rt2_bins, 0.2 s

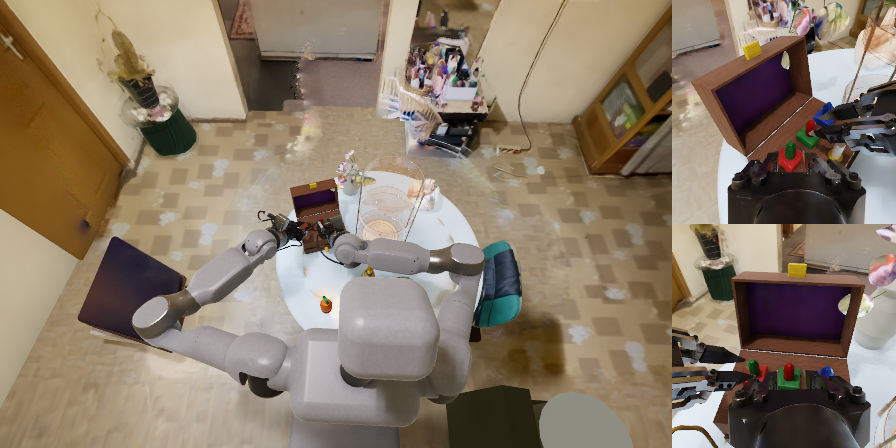R 567 123 134, 67 34 -66, 45 -89 -1, 32. L 550 185 132, 63 -39 -68, -53 -85 0, 31. Camera -93 43 1331, 48 2 -88, 5 -100 0

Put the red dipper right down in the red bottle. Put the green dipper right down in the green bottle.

0 130 129 126 128 128 128 163 130 127 126 128 128 128 163
